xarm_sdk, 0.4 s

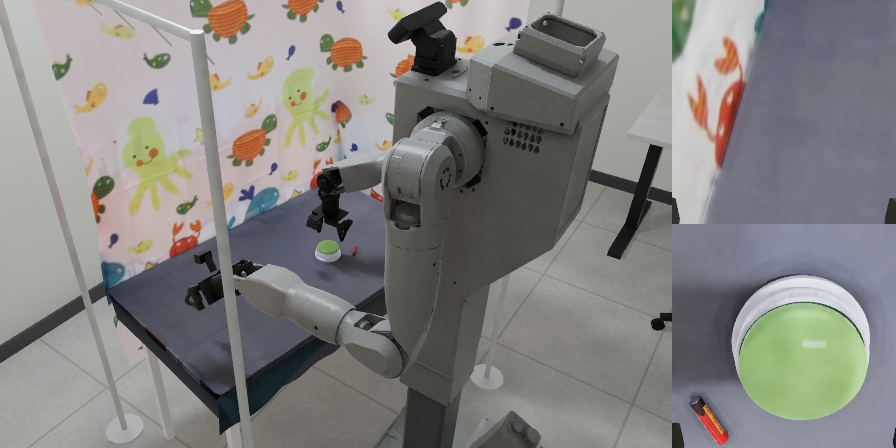R 536 -226 90, -1 0 -100, 100 0 -1, 90. L 597 303 165, 78 9 -62, 0 -99 -15, 89. Base. Camera -485 1162 1309, 48 -67 -56, -81 -58 0
right.set_servo_cartesian([535.6, -225.5, 89.5, -179.6, -0.1, 90.0])
right.set_gripper_position(846)
left.set_servo_cartesian([596.6, 303.4, 165.2, -166.3, -50.4, -10.8])
left.set_gripper_position(844)
base.move(0.0, 0.0, 0.0)

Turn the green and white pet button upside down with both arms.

right.set_servo_cartesian([545.3, -219.0, 60.6, -179.6, -0.4, 89.9])
right.set_gripper_position(844)
left.set_gripper_position(843)
base.move(0.0, -0.1, 0.0)
